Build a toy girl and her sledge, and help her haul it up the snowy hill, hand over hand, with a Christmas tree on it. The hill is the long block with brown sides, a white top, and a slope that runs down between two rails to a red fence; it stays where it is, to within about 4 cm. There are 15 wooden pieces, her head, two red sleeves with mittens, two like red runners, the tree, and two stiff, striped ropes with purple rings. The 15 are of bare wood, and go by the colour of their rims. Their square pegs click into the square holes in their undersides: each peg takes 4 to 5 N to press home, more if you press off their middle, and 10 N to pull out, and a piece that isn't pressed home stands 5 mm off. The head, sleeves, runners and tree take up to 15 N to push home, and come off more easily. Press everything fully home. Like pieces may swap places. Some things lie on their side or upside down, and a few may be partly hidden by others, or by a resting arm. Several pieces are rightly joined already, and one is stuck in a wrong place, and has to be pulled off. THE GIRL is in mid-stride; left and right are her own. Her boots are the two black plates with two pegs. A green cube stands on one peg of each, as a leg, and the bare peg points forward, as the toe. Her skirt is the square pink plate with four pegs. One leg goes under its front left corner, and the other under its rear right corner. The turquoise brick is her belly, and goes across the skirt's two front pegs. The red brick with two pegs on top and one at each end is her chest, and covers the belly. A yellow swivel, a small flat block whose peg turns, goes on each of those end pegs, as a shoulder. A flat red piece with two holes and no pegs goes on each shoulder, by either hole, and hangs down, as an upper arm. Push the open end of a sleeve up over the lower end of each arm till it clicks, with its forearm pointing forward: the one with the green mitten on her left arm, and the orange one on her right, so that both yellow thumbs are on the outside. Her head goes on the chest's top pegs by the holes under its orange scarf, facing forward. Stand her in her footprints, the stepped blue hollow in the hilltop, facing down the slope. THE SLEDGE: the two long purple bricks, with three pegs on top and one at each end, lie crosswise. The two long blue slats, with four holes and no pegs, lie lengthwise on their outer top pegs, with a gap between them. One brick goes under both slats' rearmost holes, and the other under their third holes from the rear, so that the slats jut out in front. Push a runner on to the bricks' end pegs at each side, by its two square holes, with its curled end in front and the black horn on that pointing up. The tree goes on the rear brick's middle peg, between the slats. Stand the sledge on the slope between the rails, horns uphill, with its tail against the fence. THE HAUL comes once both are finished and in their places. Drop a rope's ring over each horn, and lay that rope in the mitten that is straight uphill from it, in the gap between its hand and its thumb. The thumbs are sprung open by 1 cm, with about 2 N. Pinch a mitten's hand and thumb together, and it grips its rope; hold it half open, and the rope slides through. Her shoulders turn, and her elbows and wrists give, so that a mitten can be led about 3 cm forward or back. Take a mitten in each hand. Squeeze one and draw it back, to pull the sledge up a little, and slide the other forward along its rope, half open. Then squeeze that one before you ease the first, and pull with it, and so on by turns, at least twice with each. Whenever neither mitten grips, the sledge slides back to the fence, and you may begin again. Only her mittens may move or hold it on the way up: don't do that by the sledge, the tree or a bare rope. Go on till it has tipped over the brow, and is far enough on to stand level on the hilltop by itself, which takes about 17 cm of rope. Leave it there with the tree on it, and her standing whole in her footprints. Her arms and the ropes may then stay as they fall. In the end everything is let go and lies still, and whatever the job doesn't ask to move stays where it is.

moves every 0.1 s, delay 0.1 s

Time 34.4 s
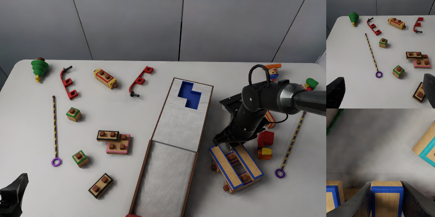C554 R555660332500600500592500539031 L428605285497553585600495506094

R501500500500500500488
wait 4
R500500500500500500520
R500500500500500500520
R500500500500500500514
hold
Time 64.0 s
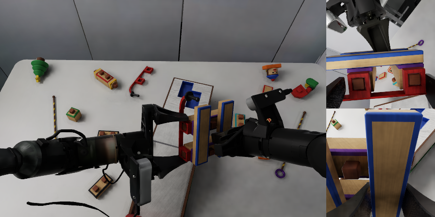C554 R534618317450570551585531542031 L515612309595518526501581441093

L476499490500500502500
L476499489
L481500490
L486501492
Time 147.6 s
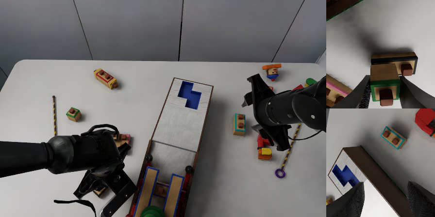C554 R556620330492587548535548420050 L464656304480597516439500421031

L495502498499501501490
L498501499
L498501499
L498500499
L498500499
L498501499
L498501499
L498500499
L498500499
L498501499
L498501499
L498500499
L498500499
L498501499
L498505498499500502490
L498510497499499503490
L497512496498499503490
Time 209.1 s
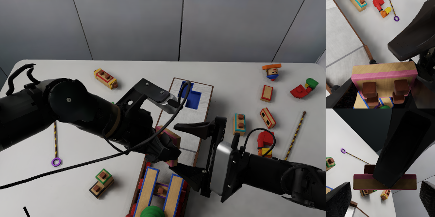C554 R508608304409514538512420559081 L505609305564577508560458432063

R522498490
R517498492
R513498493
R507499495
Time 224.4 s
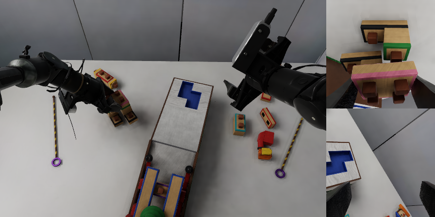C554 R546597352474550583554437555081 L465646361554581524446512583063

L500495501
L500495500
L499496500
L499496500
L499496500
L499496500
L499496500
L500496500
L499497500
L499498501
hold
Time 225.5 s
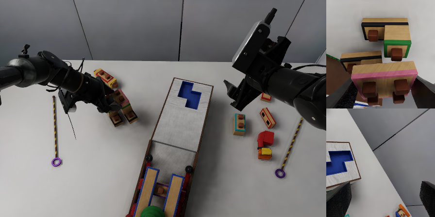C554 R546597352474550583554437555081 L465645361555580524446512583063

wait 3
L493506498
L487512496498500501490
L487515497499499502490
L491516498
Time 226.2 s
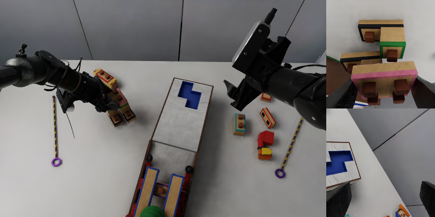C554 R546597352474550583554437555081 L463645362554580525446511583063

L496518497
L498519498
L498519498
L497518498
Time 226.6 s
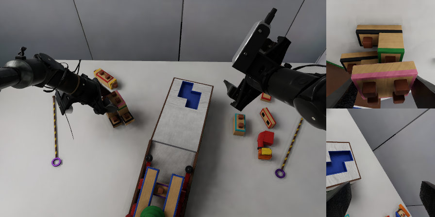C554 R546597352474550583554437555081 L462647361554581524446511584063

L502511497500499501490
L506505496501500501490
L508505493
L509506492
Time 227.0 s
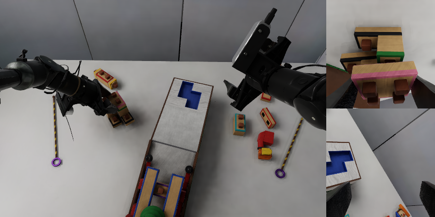C554 R546597352474550583554437555081 L462648361554581525446510583063

L508506492
L507506493
L504508494499499503490
L502509494499499505490
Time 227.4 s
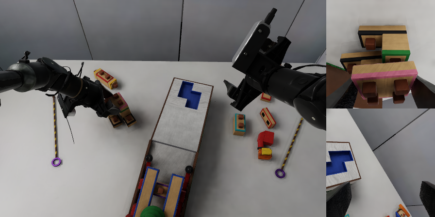C554 R546597352474550583554437555081 L464648360553581526446509584063

L501509495500499507490
L500510495501499508490
L500508497502499508490
L499507499502499508490
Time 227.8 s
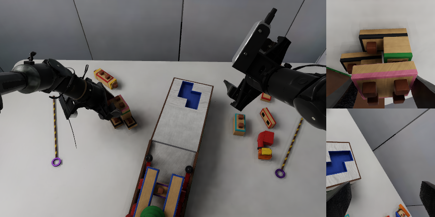C554 R546597352474550583554437555081 L465650359549583526446506584063

L498507500502499508490
L498506501502499508490
L495508502501500506490
L493509504499501504490
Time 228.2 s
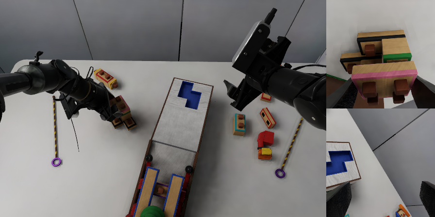C554 R546597352474550583554437555081 L465650359543586528445500584063

L497505505499501502490
L501500504499500500490
L501501502
L501503500
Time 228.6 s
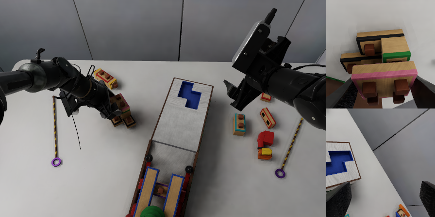C554 R546597352474550583554437555081 L465650360542586528446499584063

L500504500
L500504500
L500504500
L500504499
L500505499
L500505499
L499505499
L500505499
L500505499
L499505499
L500505499
L499514496496501502490
L498524492494501503490
L498529489493501503490
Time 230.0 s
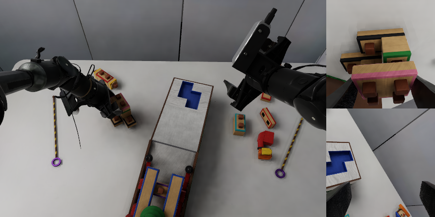C554 R546597352474550583554437555081 L465650360542587527445500584063

L498530487492501502490
L497533485491501503490
L496535482491502503490
L496535482490502503490
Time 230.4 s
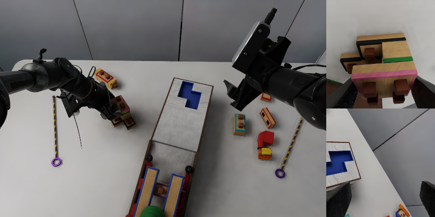C554 R546597352474550583554437555081 L465652360541587526445501584063

L497536481490502503490
L497536481490501503490
L497536481490501503490
L498524488494501502490
L499512495497500501490
L499505499499500501490
L500498503501500501490
L500499502
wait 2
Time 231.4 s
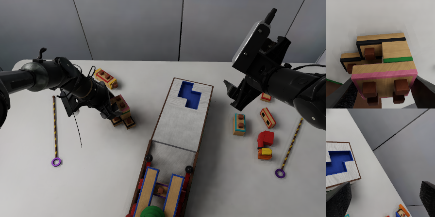C554 R546597352474550583554437555081 L464651361541587526445501584063

hold
R503508502495504502468 L501497501
R506516504490509505468 L501493501
R513535508480519511482 L503480498500502500490
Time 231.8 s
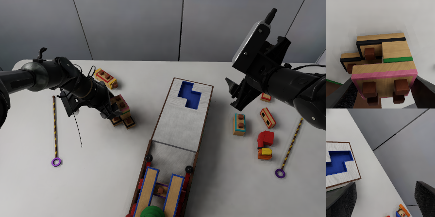C554 R546598352475551582556438555060 L464651361541588526445500584063

R519550510472527516500 L504468494500505500490
R523558508468534518500 L511472480500515502490
R524561504467537519500 L516482467500524503490
R524560499468539518500 L520496458499531503490
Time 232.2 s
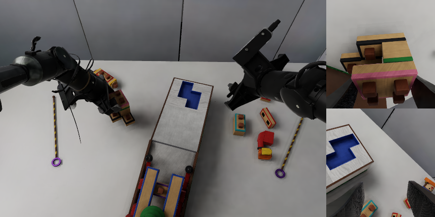C554 R551613354487569571579464550050 L466643358542588523452500588063

R524559495469540516500 L521504453499535502490
R522558490469542514500 L520511450499536501490
R521558487470543513500 L519513449499536499490
R518558489474538510500 L517518455499531498490
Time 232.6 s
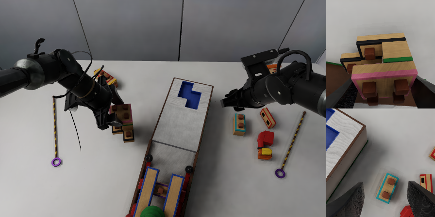C554 R558632351499588547598492517050 L472643345546589507487499599063

R516558491478533507500 L515522461499527497490
R510544496486521504500 L510520475499516497490
R506531500493511501500 L506518485498508498490
R503515502497505500500 L503513493498503499490
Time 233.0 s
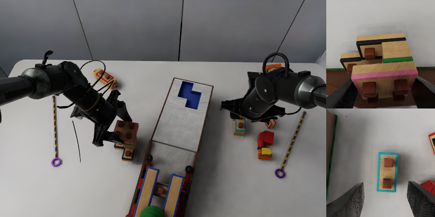C554 R563649348504596527599500485050 L475647335548588494515498599063

R501507503 L501510496
R502503502 L501504498
R502502502 L501500499499499499490
R502502502
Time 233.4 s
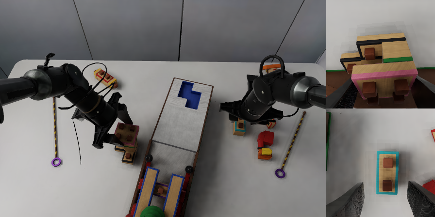C554 R562651348504597525598500483050 L476648334548587493516499599063

R502502502
R502501502 L501501498
R502501502 L501500498
R502501502 L501500498
R502501502 L501501498
R502501502 L501501498
R502502501 L502501498
R502501500 L502501498
L501500498
hold
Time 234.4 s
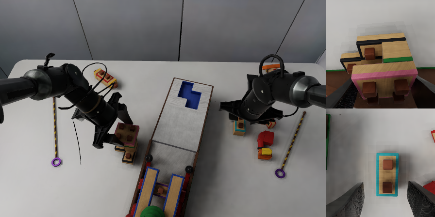C554 R563652349504597525598500482050 L476648334548587493516499599063

L501500498
L501501498
R502508502 L501503498
R503516504 L501505498
R502524507 L501509498
R501529508 L501512498
R501524506 L500513498
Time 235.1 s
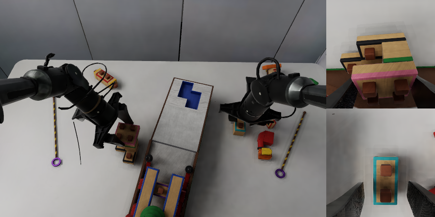C554 R564657350505597525598500482050 L476648334549587493516499599063

R500519504 L499513499
R500510501 L499511499
R500506499 L499509500
R500503498 L499508499
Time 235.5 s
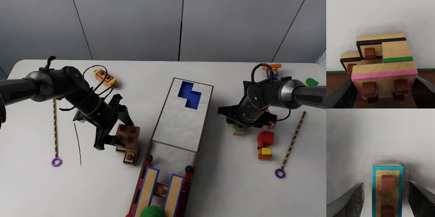C554 R564662352505597525598500482050 L476650334549587493516499599063

R500502498 L499507499
R500503498 L499507499
R500503497 L499507499
R500502497 L499507499
R500502498 L499507499
R500502498 L499507499
R500502498 L499506499
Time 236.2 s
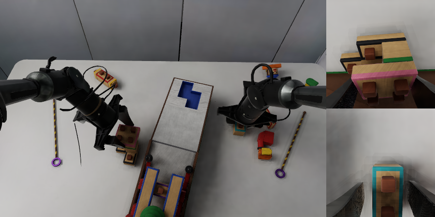C554 R564662352505597525598500482050 L476650334549587493515499599063

R500502497 L499504500
R500502497
R500502498
R500502498
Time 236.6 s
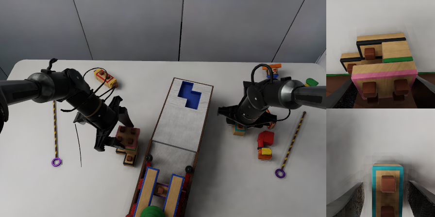C554 R564662352505597525598500482050 L476652333549587493515500599063

R500502498 L500500500499500500520
R500501498 L500500500499500500520
R500502498 L500500500500500500514
R500502498
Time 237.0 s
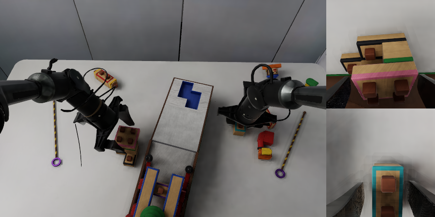C554 R564662352505597525598500482050 L476652333549587493515500599081

R500501498
R500501498
R500502498
R500502498
R500502498
R500501498
R500501498
R500501498
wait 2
R500501499500500500467
R500501499500500500468
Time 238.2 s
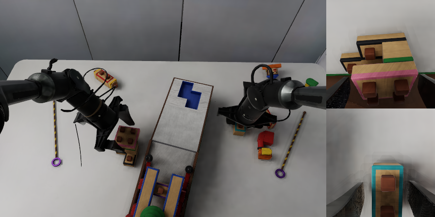C554 R564662352505597525598500482044 L476652333549587493515500599082

R500500500500500500481
R500500500500500500488
R500500500500500500488
R500500500500500500488
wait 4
R500493500 L499497500
R500485500 L497494501
R488463497500493500490 L494487501
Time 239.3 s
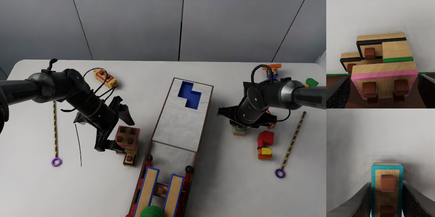C554 R564662351505597525598500482031 L476652333549587493515500599082

R474442495500486500490 L491481501
R456433488499476501490 L487476502501500500500
R442435480498469502490 L484475503502499500500
R437441471498464503490 L479473504505498502500
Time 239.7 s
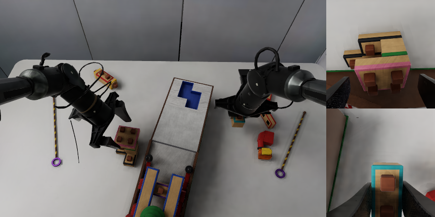C554 R556646351502597525600499497031 L473647334549587493516499599082

R436444465497462503490 L475471506508497503500
R433448461498459504490 L471470507512496504500
R431450460498457505490 L469471506513495505500
R425460463499455506490 L467472503515494506500
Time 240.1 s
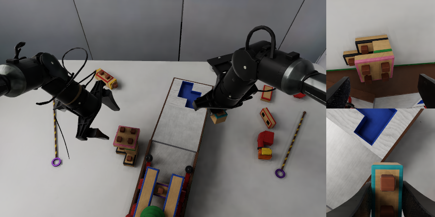C554 R535630342489597520592503538031 L466637337547588504512489599082

R420469467499454507490 L465474504516493507500
R415488475500456507490 L464474504517492508500
R414504482499458507490 L463474504517493508500
R415518485500461507490 L463472502518493509500
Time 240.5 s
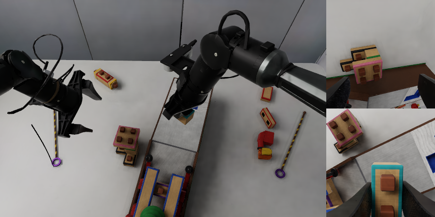C554 R509622335474596511563508577031 L455628338541588523506472596082

R417524485501463508490 L462471500518493510500
R428530483501468508490 L464472498518493510500
R437533483501473508490 L465473497517493510500
R460527489501483506490 L473480497513495508500
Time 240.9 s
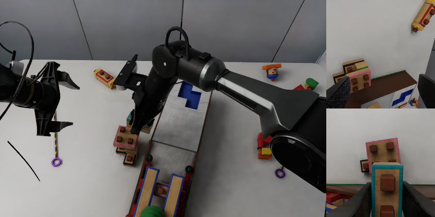C554 R485633332466594499529512595031 L444619338531585543502455589082

R477520494501491504490 L481486498509496506500
R489507497501497503490 L489493500505498504500
R493499498501498503490 L494497500503499503500
R495496498500499503490 L497501501501499501500
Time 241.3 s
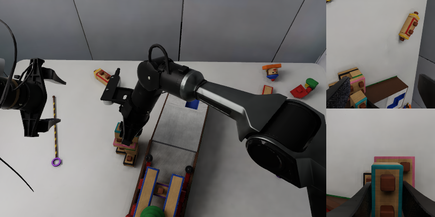C554 R478641331464593496519512598031 L439614337525582551502447585082

R496496498 L499503502
R496496497 L499502502
R496496497 L499502502
R496496497 L498502502
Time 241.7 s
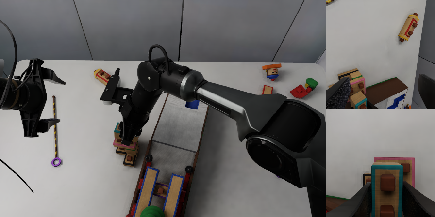C554 R477641331464593496519512598031 L439615337524582552502446584082

R496496497 L498502502
R496496497 L499501501
R496496497 L499501501
R496496497 L499501501
R496496497 L499501501
R497496497 L499501501
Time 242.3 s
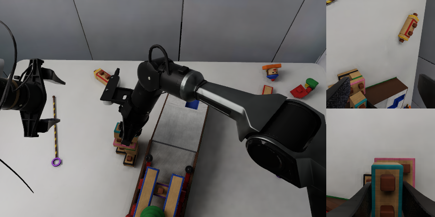C554 R477641331463593496518512598031 L439615337524582552501446584082

R498497498 L499501501
R499498499
R500497500
R500497500
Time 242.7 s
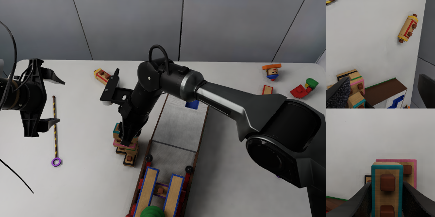C554 R477641330462593495518512598031 L438615338524582552501446584082

R500497500
R499497500
R499497500
R499497500
R500497500
R499497500
R499497500
R499502500
R500507501501499500490
R499508501
R499508500
R499510500
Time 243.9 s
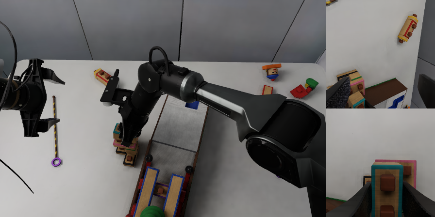C554 R477641331462592496517511598031 L438615338524582552501446584082

R500513500
R501514500
R502513500499501499490
R500507497
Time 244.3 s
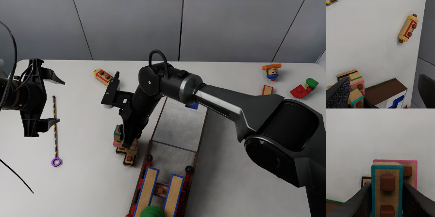C554 R477644331462592496517511598031 L438615338524582552501446584082

R498506495500502499490
R494503495
R490502494501502500490
R491502493
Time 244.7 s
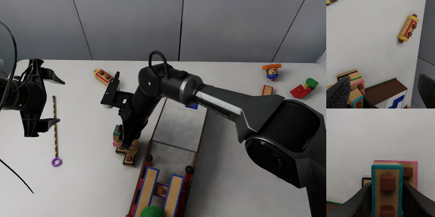C554 R476644331461592497518511598031 L438615338524582552501446584082

R493503495
R498504495501500496490
R501505494501499493490
R501506495502500491490
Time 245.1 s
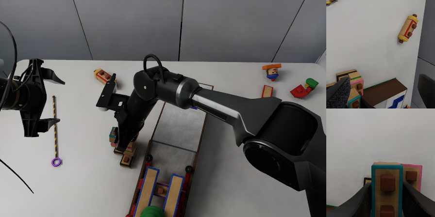C554 R474643329461592498519510598031 L438615338524582552501446584082

R502507495503500491490
R503508496503500491490
R503508497504500491490
R504509498504500491490
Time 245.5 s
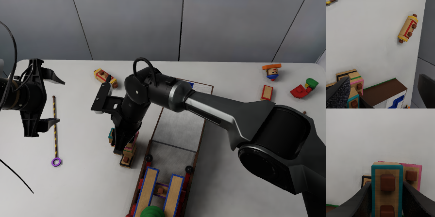C554 R474644329468595502519504598031 L438615338524582552501446584082

R504510499504501491490
R506511502502501493490
R508512506500500495490
R507508505499499497490
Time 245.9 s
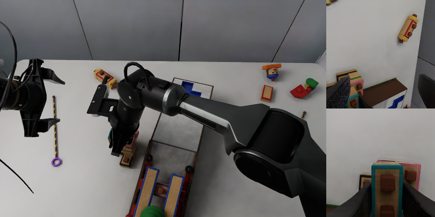C554 R473644329473596506520499598031 L438615338524582552501446584082

R505504501499498497490
R504505501499499497490
R505506501499500497490
R505506501499500497490
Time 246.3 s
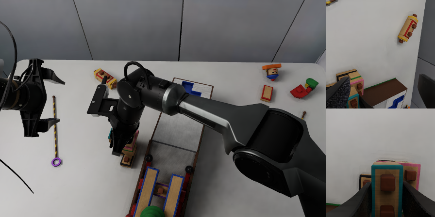C554 R473644329473596506518499598031 L438615338524582552501446584082

R505506501
R505505501
R505505501
R505506501
R505506501
R505506501
R505506501
R505506501
R504505501
R504505501
R503504501
